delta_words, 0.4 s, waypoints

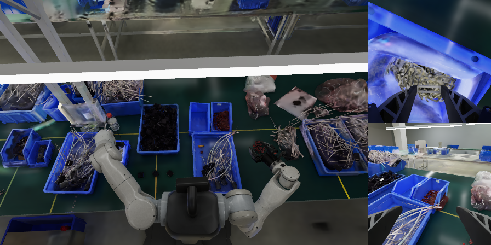R 415 1046 534, -41 28 87, 90 -1 43, 82. L -475 1267 578, 1 100 0, 38 0 -92, 36. Camera 1321, -1 83 56, 100 1 0

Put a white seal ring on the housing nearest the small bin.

L up 54 away 1 tipaway 0 close 11
